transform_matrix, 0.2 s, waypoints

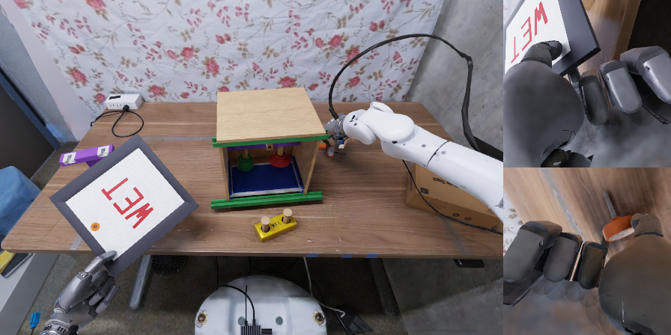R 652 -259 29, 9 -49 -87, -98 -19 0, 39, tips -60 -140 229, -60 -192 232, -20 -142 134, -1 -145 130, 17 -145 120. L 265 350 90, 62 -74 25, 54 17 -83, 1, tips -68 161 210, -70 171 212, -35 150 115, -16 152 116, 7 157 113. Camera 42 28 609, 68 1 -74, 0 -100 -1
right matrix: 0.160 -0.982 0.095 0.652 -0.854 -0.186 -0.486 -0.259 0.495 -0.003 -0.869 0.029; gripper: 0.039; thumb: -0.060 -0.140 0.229; index: -0.060 -0.192 0.232; middle: -0.020 -0.142 0.134; ring: -0.001 -0.145 0.130; little: 0.017 -0.145 0.120
left matrix: -0.568 0.537 0.623 0.265 -0.650 0.171 -0.740 0.350 -0.504 -0.826 0.252 0.090; gripper: 0.001; thumb: -0.068 0.161 0.210; index: -0.070 0.171 0.212; middle: -0.035 0.150 0.115; ring: -0.016 0.152 0.116; little: 0.007 0.157 0.113

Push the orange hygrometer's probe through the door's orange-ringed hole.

right matrix: 0.160 -0.983 0.094 0.652 -0.854 -0.186 -0.486 -0.259 0.495 -0.002 -0.869 0.029; gripper: 0.000
left matrix: -0.556 0.650 0.518 0.270 -0.547 0.182 -0.817 0.362 -0.625 -0.738 0.254 0.100; gripper: 0.000
